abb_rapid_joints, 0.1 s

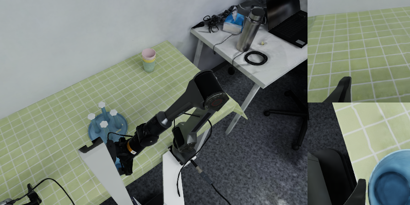R joints 70 73 -20 1 7 -2, 94 -48 85, 20 52 -83, 93 -36 0, 75. L joints 2 1 2 -12 21 15, 176 285 146, 93 -6 -37, -8 -99 -6, 100. Camera -208 -3 878, 46 -34 -82, -59 -81 0
T_ROB_R: MoveAbsJ [70.0,72.8,-20.4,1.2,6.9,-1.9], vmax, fine, tool0;
T_ROB_R: g_MoveTo 75.0;
T_ROB_L: MoveAbsJ [2.1,1.1,2.4,-12.5,21.2,15.4], vmax, fine, tool0;
T_ROB_L: g_MoveTo 100.4;

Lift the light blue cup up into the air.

T_ROB_R: MoveAbsJ [70.0,72.3,-20.8,1.2,7.7,-1.8], vmax, fine, tool0;
T_ROB_R: g_MoveTo 63.4;
